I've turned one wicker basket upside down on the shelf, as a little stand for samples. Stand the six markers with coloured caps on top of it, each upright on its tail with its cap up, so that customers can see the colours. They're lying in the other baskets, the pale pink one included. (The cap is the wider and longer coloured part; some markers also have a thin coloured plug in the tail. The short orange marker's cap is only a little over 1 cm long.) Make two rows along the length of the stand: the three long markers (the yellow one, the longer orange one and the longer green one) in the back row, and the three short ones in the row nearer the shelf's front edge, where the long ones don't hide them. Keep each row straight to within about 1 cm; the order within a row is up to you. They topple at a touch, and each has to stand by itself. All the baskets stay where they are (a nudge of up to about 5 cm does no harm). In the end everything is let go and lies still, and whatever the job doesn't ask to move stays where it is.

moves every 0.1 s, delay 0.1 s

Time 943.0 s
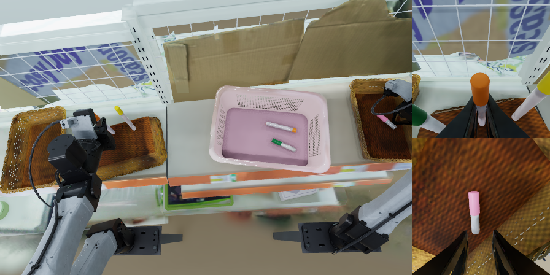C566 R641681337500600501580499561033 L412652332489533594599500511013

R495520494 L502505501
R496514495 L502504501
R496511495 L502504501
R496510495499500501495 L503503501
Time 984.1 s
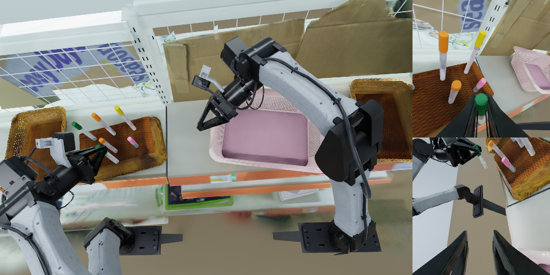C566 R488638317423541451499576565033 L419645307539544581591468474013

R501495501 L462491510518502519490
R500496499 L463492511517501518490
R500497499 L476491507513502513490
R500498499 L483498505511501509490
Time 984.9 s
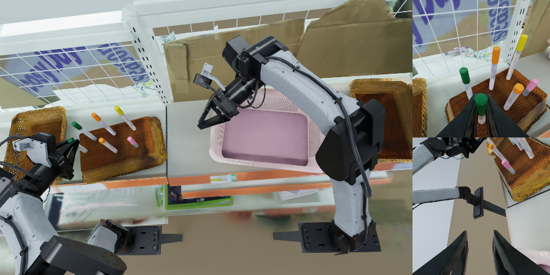C566 R488637318423539451497576565033 L400646313525536590596501473013

L504516496502501497490
L504514496501501497490
L504512496501501496490
L504512496501501497490
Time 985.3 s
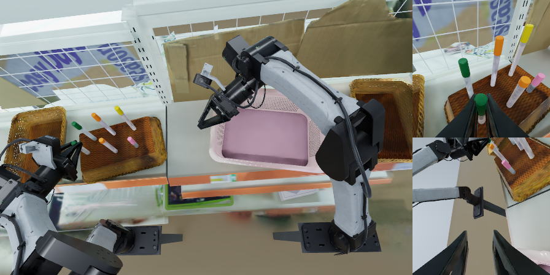C566 R488637318423539451497576565033 L399651313525536590596501473013

L504512496502501497490
L504513496502501497490
L505510495501501496490
L505507495501501496490
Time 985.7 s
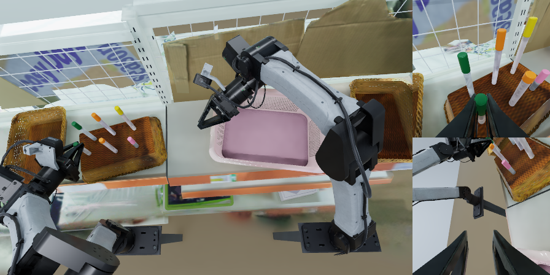C566 R488637318423539451497576565033 L399653313525536590596502473013

L505504495501501496490
L505504495501501496490
L505504496501501497490
L505504496501501497490
L505503496501501497490
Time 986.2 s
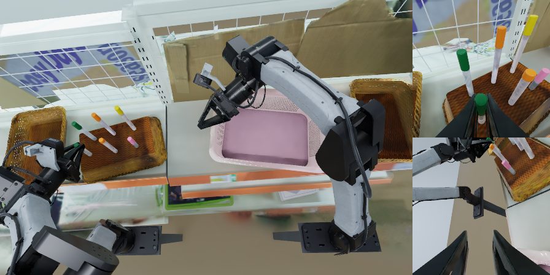C566 R488637318422539451497576565033 L400654313525536590596501473013

L503501498
L502500499
hold
hold
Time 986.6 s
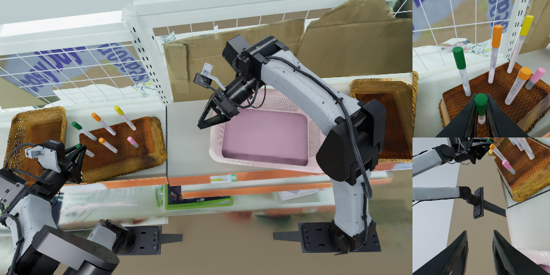C566 R488637318422539451497576565033 L401655312527534590596499472013

hold
hold
L500505500
L500509500
L500511501501500501490
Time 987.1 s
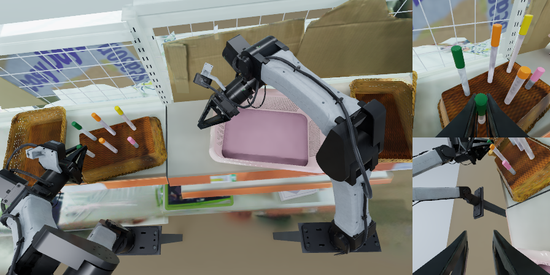C566 R488637318422539451497576565033 L401655312527534590596499472013

L500511501
L501509500
L501507500
L500503501
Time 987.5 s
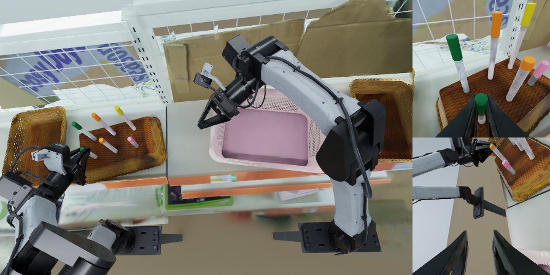C566 R488637318422539451497576565033 L401659312526534590596500472013

L500503501
L499503501
L499503500
L499503500
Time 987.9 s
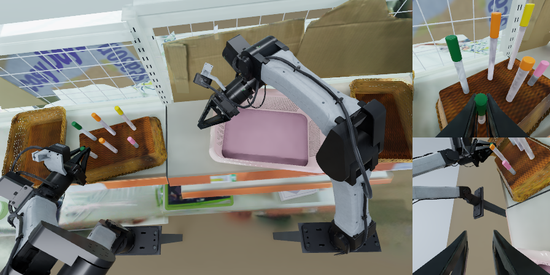C566 R488637318422539451497576565033 L401659312527533591596501471013

L499503500
L499503500499499499532
L499503500499499499532
L499502500499499500520
hold
L499498501
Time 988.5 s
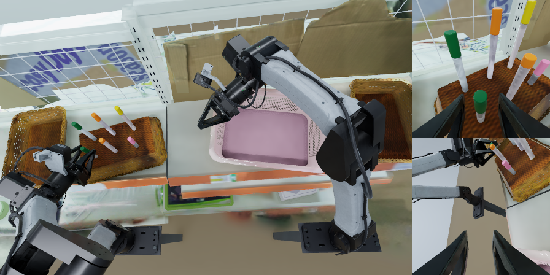C566 R488637318422539451497576565033 L401660312527533590596499472043

L499498501
L500498501
hold
L499497495
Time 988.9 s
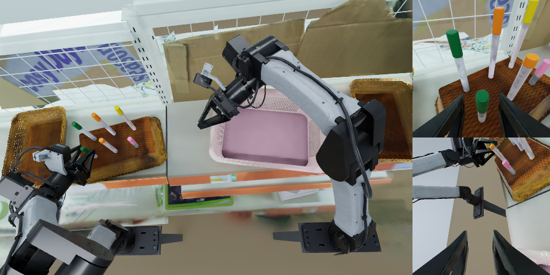C566 R488637318422539451497576565033 L401660312526534590596499472043

L497495489
L492490480502501502500
L485480476505503507500
L481468479509504513500
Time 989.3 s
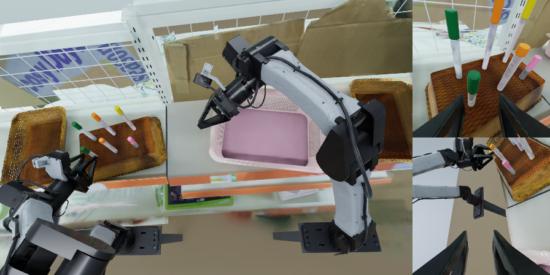C566 R488637318422539451497576565033 L402662306528537588596484477043

L480461483512506519500
L483455492512506520500
L485454498511505520500
L488458502509503516500
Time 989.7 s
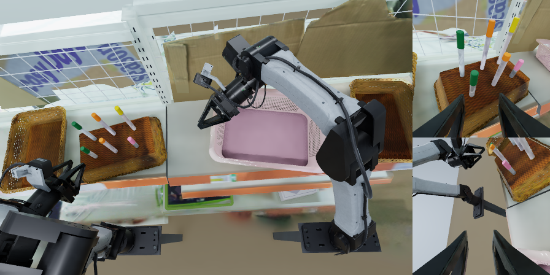C566 R488637318422539451497576565033 L400652299529536589596487474043

L491461503507502512500
L493467503506501509500
L493472502505500507500
L494480502505500505500
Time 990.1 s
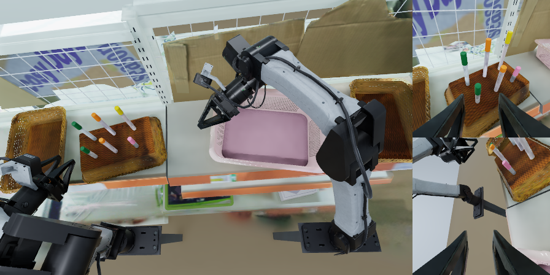C566 R488637318422539451497576565033 L398643299528536589596495472043

L495485502504500505500
L495487502504500504500
L495487502504500504500
L495488502504500504500
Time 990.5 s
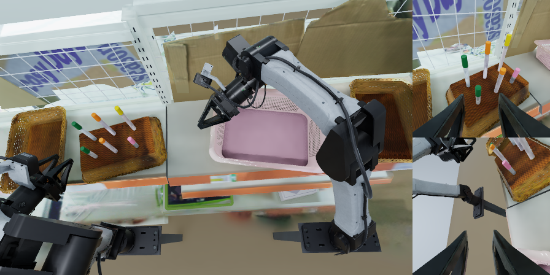C566 R488637318422539451497576565033 L398641299528535589596496471043

L495488502504500504500
L496491501504500503500
L497494501503500502500
L498497501
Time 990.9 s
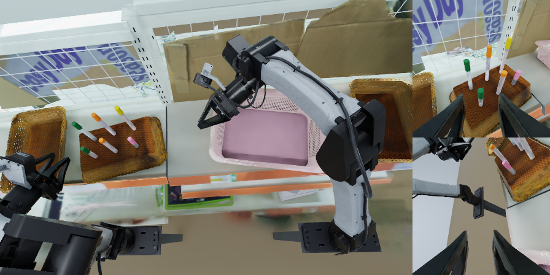C566 R488637318422539451497576565033 L397639299527534590596500471043

hold
hold
hold
hold
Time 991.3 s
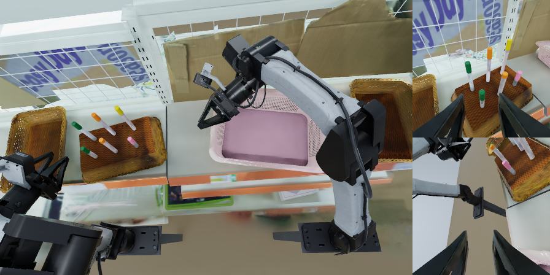C566 R488637318422539451497576565033 L397638300527533591596501471043

hold
hold
hold
hold
